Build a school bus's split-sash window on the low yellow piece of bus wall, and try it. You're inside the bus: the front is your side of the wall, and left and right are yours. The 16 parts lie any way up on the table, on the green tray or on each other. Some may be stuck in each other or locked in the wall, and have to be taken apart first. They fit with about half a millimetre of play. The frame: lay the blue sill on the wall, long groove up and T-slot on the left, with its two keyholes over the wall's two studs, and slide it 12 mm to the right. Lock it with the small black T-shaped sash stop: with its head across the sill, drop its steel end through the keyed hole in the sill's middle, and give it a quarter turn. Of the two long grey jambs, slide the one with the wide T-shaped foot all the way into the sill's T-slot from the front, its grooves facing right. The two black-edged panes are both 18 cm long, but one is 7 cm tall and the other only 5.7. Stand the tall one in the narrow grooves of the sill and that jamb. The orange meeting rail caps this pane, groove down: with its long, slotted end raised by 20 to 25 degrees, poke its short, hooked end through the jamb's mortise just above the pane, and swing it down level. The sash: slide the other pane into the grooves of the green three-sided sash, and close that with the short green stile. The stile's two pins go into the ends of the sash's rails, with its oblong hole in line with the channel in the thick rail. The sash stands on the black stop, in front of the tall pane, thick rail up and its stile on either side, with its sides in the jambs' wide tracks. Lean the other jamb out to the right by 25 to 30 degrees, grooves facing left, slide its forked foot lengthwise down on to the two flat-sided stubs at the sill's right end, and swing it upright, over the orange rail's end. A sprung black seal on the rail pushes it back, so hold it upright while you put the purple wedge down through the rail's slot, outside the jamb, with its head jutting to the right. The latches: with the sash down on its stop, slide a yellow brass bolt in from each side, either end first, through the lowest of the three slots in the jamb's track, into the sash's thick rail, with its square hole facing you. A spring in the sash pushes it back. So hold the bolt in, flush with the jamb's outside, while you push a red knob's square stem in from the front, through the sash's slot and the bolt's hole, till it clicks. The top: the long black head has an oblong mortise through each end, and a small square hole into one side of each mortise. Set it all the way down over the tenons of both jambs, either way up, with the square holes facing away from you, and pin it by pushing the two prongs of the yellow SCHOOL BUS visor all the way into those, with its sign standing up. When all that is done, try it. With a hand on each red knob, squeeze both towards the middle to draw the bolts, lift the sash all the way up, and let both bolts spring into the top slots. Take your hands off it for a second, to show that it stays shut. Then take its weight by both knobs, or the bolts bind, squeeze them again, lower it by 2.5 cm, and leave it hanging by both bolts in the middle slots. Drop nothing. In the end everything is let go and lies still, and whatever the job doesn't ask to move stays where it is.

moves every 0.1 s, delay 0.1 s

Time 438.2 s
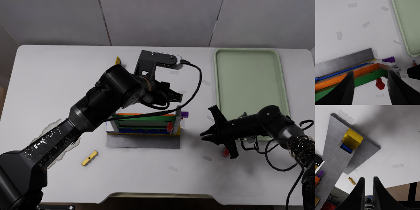C568 R540706302440580505546540421008 L502665326530589534594479473037

R519505492511487491500 L462504511490484497508
R518504493510488491500 L464506508490485497500
R518504493510487491507 L462512504489485498508
R519504493510486491507 L460516501488484499508
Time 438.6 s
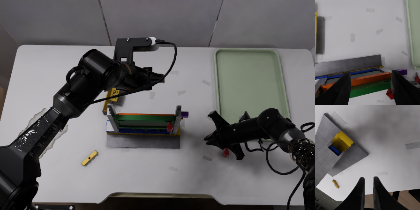C568 R544708300446584504559542431012 L490666333528590534596474490048

R519504493510487491500 L462516499488485499505
R519504493510487491500 L462518495488485499508
R519504494510487491500 L461521492487485498507
R518503494510487491500 L463521491487486498500
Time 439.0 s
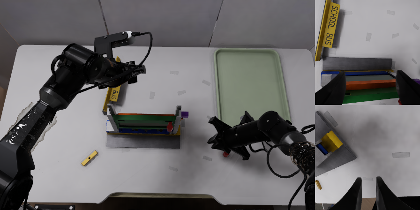C568 R547711298452588504571542444015 L478672336524593529596473509059

R517503494510486491507 L464522489487486498508
R518503494510485491507 L465523486486486498508
R517503495510486492500 L468523484487487498500
R517502496509486492500 L470524480486487498507
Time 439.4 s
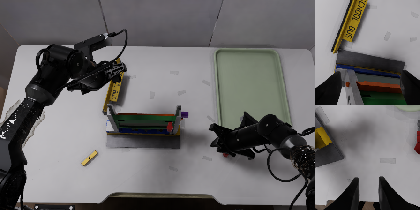C568 R551713296458591504582540459021 L465679336521595522593473526067

R517502496510486491500 L470526477486487498507
R517502496509486491500 L472525477486487497500
R517502496509485492507 L475527474486487497507
R517502497509485492507 L477527471486487497507
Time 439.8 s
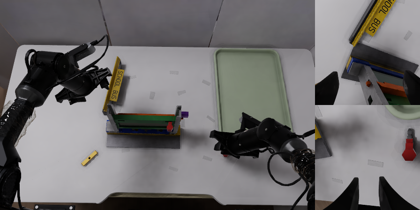C568 R554714294464593505590536474024 L455688331520597512588476542076

R517501497509485492500 L478528469485488497500
R517501497509486492505 L481528466485489497500
R517501497509486492500 L484529464485489497500
R516501497509485492500 L486530462484490497500
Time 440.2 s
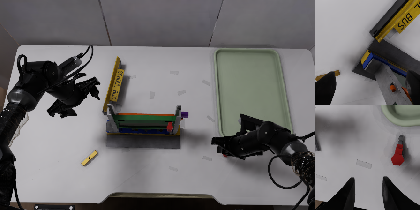C568 R558716293470595506595531490031 L448697323522598501581481555080

R513500499507489493500 L492520471488493497500
R513500499507489493500 L495520470488494497500
R514500499507489493500 L496524465487494497500
R515501498508486493500 L496530459485494497500
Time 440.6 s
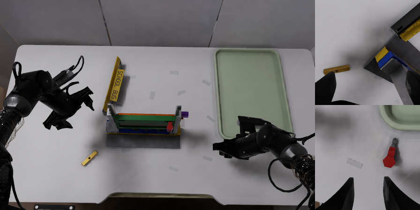C568 R560717293474596508597525504031 L444704316524597494576486563080

R512500499506490494500 L498522466487495498500
R512500500506489494500 L500522467488496498500
R512501500506489494500 L502521466488497498500
R512501500506489494500 L503522464487498497500
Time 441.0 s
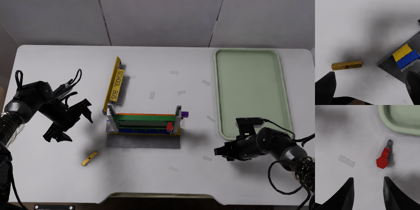C568 R563718293478597509597520516031 L442712308525596485573491568080

R511501499506490495500 L503519467488498498500
R510500500505492496500 L503514472490498498500
R509500500505493496500 L503511475491499498500
R509501501504495496500 L504510477492499498500
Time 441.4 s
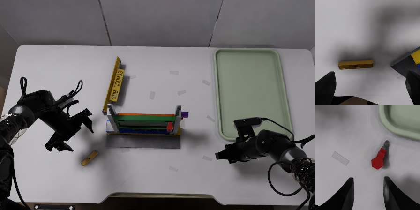C568 R564719292480597510596517524031 L442717303526594480572495569080

R508501500504495497500 L504508478492499498500
R508501500504496497500 L504507479493499499500
R508502499503496497500 L504506479493500499500
R507502500503496497500 L504506479493500499500
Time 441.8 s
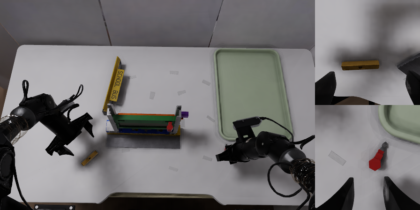C568 R564720293481598512595515528031 L442720300527594477572496569080

R507502500503496497500 L504506479492500498500
R507502499502496497500 L505505481493499498500
R507502499501497498500 L505503483494499499500
R507502498 L504500485494499499500
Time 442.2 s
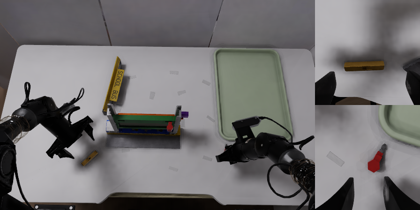C568 R565720293482598513594513532031 L442722298527593475572498569080

R507501498 L503499486494499499500
R507500499 L503499486494499499500
R507500499 L504499486494499499500
R507500499 L504499486494499499500
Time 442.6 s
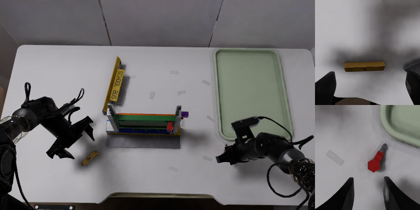C568 R565720293482598513593513533031 L442722298527593475572498569080

R507500499 L504499486495499499500
R507500499 L503499486495499499500
R505500499 L503499486495499499500
R504500499 L504499486494499499500
R502499500 L504499486494499499500
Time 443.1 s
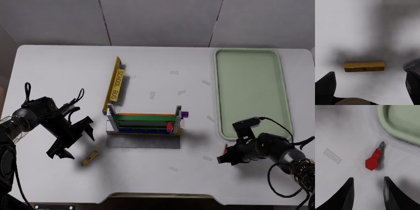C568 R566721292483598512594512533031 L442722298527593475572498569080

R502499501 L504499486494499499500
R502498501 L504498486495499499500
R501498501 L504498486495499499500
R501498501 L503498486495500499500
R501498501 L503498486495500499500
R501498501 L504498486495499499500
R501498501 L504498486495499499500
R501498501 L504498486494499499500
L503498486494499499500
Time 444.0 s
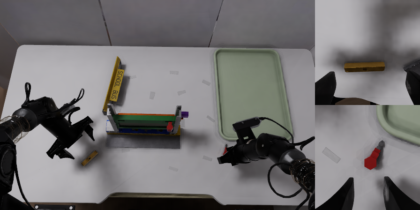C568 R566721292483598512593512534031 L442722298527593475572498569080

L503499489495499499500
L502499492495500499500
L502499494495500499500
L502499494495499499500
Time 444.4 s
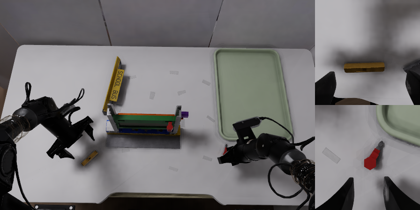C568 R566720293483598513593512534031 L442722299527593475572498569080

L503498491494499499500
L503498488494500499500
L503498487494500499500
L503497486494500499500
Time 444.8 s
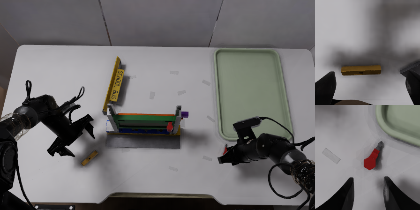C568 R566720293483598513594512533031 L442723300527593476572497569080

L503497486494500499500
L503497486494500499500
L503497487494500499500
L503497486494500499500
L503497486494500499500
L503498486494500499500
L503498486494500499500
L503498486494500499500
L503498486494500499500
L503497486494500499500
L503498488495500499500
L502499491496499499500
L501499493
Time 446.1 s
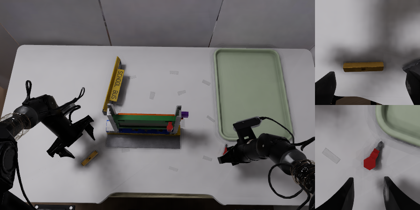C568 R566720293483598513594512533031 L443722299527592473572499569080

L501499493
L502499493
L502500493
L502500493
L502500493
L502499493
L502499493
L502499494
L501499495
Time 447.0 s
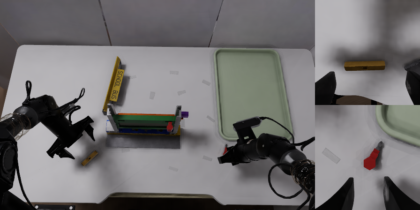C568 R566720293483598513594512533031 L443722298527592472572499569080

L501499496
L502499496
L502499496
L501499496
L501499496
L502499496
L502500496
L501499496
L501499496
L502499493
L503499490
L503498488
L502497492
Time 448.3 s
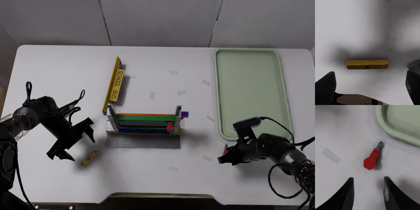C568 R566720293483598513594512533031 L443722295528591470572501569080

L502497496
L502498499
L502498499
L501498499
L501498499
L502498500
L501498500
L501498500
L501498500
L501498500
L501498500
L501498499
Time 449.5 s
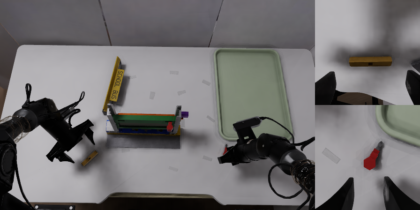C568 R566720293483598513594512534032 L443722295528591471572500570080

hold
hold
hold
hold
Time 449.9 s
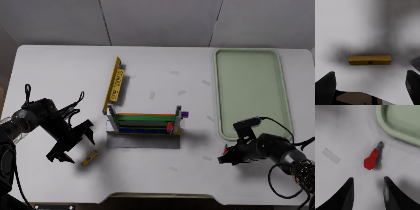C568 R566720293483598513594512534032 L443722294528591471571500570080

R499509501 L504508497
R498516503501500499500 L506514495
R498516503 L506514496
R497516503 L505515496
R496515503 L505514496
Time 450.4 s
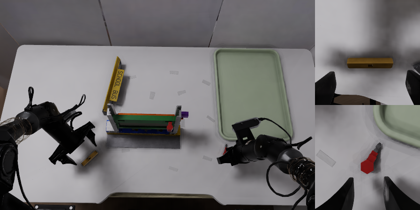C568 R567724293485598514594510533032 L444725293528592472570500571080

R496515502 L505514495
R496514502 L504513496
R497512502 L503511496
R497511501 L503510497
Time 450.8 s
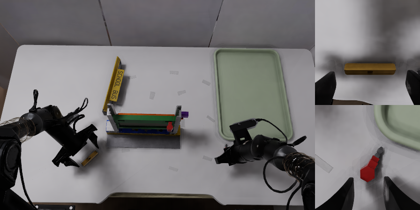C568 R566728294484598514594510533032 L445728292528592472570500571080

R497511501 L504510496
R497512501 L504511496
R498509500 L503509496
R499506500 L502506497
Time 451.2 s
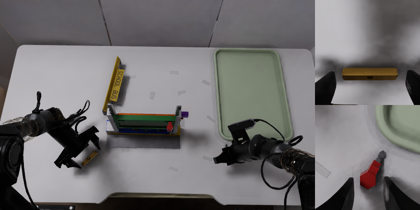C568 R565730294484598515594510533032 L446731292529592472570500571080

R499504499 L501504498
R499504499 L501503498
R499504499 L501503498
R499504499 L501503498
R499504499 L501503498
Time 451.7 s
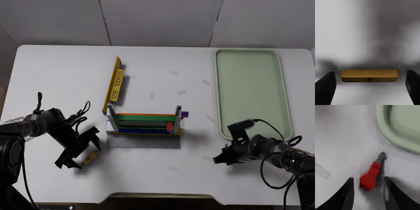C568 R565730295484598515594510533032 L446731291528592472570500571080

R499504499 L500502499
R499503499
R499502499
R499502499
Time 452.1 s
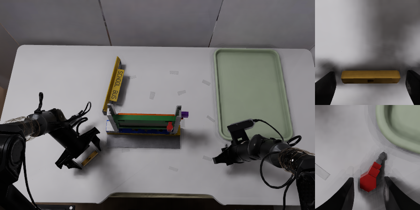C568 R565731294484598514594510533032 L446732291528591471571500571080

R500502499
hold
hold
R500501500500500500468 L500500500500500500460
